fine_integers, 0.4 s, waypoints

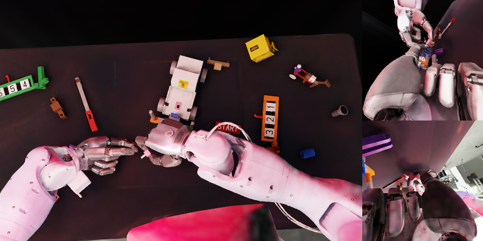R 339 102 95, -8 43 -90, -88 -45 -14, 13, tips -47 -78 196, -45 -99 196, -28 -75 101, -8 -76 93, 11 -84 84. L 347 144 87, -24 -97 9, 24 -15 -96, 32, tips -49 74 196, -47 116 195, -28 79 97, -7 80 91, 12 87 82. Camera 240 24 946, 20 -2 -98, -11 -99 0
33867,10176,9466,-23792,14110,4241,1310,-4744,-7803,19582,-4485,-9866,19593,-2824,-7465,10094,-831,-7572,9257,1129,-8387,8371,34727,14380,8711,5289,20415,-23033,3207,-4919,7437,19589,-4721,11565,19478,-2769,7883,9651,-688,8019,9074,1243,8669,8216

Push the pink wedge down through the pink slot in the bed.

33898,10183,9457,-23801,14104,4212,0,-4741,-7802,19583,-4484,-9864,19592,-2824,-7465,10094,-831,-7572,9257,1128,-8387,8371,33888,10785,8990,4670,19918,-23199,3483,-4916,7452,19586,-4711,11538,19471,-2776,7893,9638,-685,8015,9079,1243,8669,8216
